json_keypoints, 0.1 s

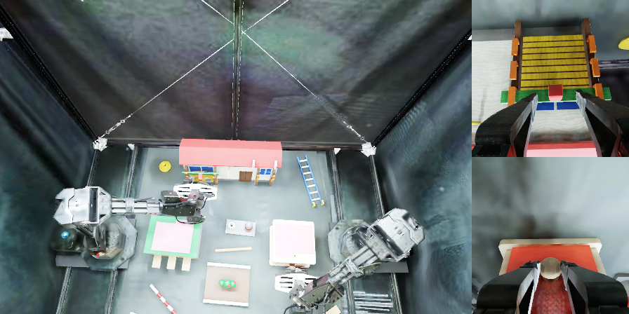R -95 -218 66, 41 0 -91, 4 100 2, 20. L 219 128 135, 68 -1 -73, 2 100 1, 42. Camera -216 4 1238, 43 -1 -90, 2 -100 2
{"right": {"points": [-144.9, -217.8, 175.6, -96.0, -237.7, 66.0, -94.2, -198.2, 66.8]}, "left": {"points": [137.9, 128.8, 222.8, 220.0, 158.9, 134.9, 218.7, 96.8, 134.5]}}

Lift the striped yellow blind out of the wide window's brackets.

{"right": {"points": [-141.4, -216.9, 171.0, -90.7, -233.0, 62.3, -89.8, -202.6, 62.5]}, "left": {"points": [143.9, 129.0, 217.2, 226.0, 159.3, 129.4, 225.0, 96.5, 129.2]}}
